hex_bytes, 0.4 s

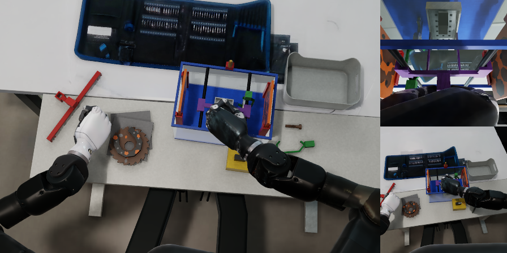R 84 1102 340, 9 70 71, -99 0 13, 17, tips -33 90 167, -36 132 177, -33 94 115, -52 95 112, -70 99 108. L -270 1203 333, -43 71 56, 79 0 61, 31, tips 3 90 164, 5 143 177, 14 99 111, 32 102 111, 50 107 111. Camera 1279, 0 97 25, 100 0 0

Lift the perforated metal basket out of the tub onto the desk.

7FA7F98047F080D7FCFFF8008008008008008008008008008008008008008008006318695D16547FC9B890180080080080080C803800800800800800800800800800
